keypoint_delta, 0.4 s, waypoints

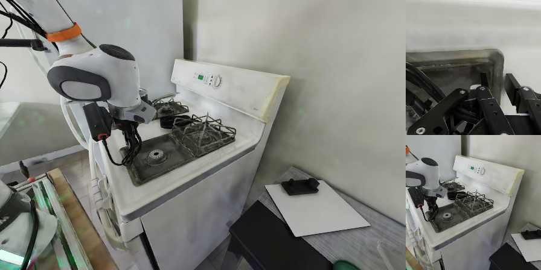R -275 343 449, -23 95 21, -58 -31 76, 27. Camera 353, 3 53 85, 100 -5 0

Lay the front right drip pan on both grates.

R501509501498498502503501496
